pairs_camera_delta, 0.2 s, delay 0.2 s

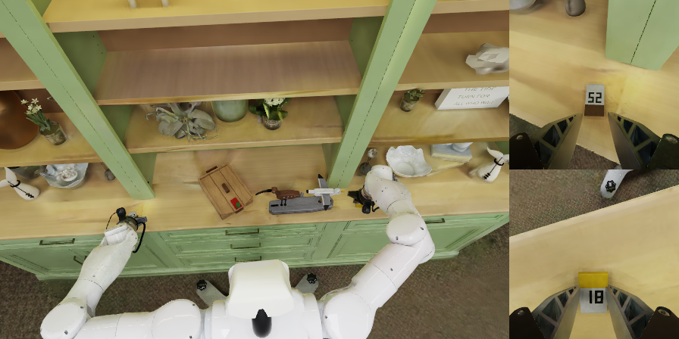R 481 147 1380, 5 38 92, -97 -18 13, 29. L -535 223 1312, -27 -7 96, 92 -32 24, 28. Camera 1265, -2 -54 -84

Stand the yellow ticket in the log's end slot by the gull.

R: position x=-1 y=-13 z=-20 rotation rx=+0.2 ry=+0.0 rz=+0.0 grip=-29 | L: position x=+0 y=+0 z=+0 grip=+1
